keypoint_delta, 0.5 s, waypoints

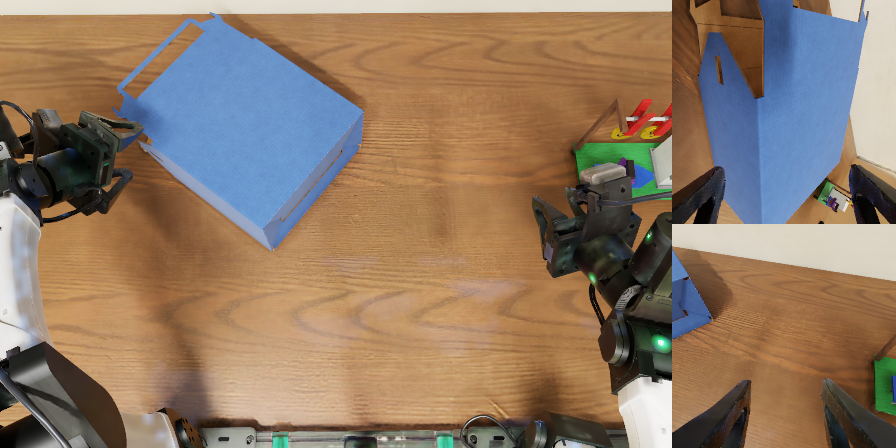R 279 671 258, -26 48 84, 96 2 29, 41. L -280 693 337, 43 66 61, 38 -75 54, 73. Camera 883, 0 95 32, 100 0 0

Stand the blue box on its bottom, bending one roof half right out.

R564470508524498518537496502 L447538508517427506545450549
